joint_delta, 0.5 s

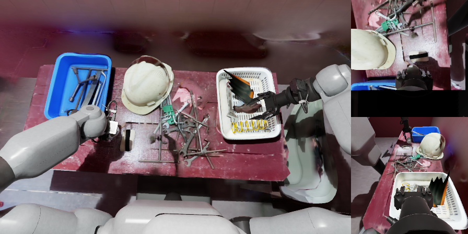R joints 91 42 -146 82 74 15 -80, 435 -309 139, -10 55 -83, 99 11 -4, 62. L joints 81 60 -37 -125 -57 20 36, 356 268 56, 13 1 -99, -98 14 -12, 57. Camera 173 -12 972, 27 1 -96, 3 -100 0

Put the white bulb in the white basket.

R452483532527582488540501 L496416465572413406568460
